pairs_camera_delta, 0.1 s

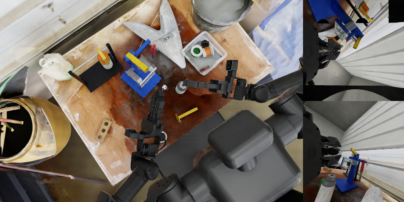R 153 -75 1009, -96 -7 -26, -24 -15 96, 36. L 33 -32 987, 22 -97 -9, 62 21 -76, 5. Camera 1210, 0 -12 -99

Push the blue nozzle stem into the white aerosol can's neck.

R: position x=-15 y=+2 z=-10 rotation rx=-1.9 ry=-2.0 rz=-0.3 grip=-1 | L: position x=+10 y=+0 z=-9 rotation rx=+1.6 ry=+2.9 rz=-0.8 grip=-5
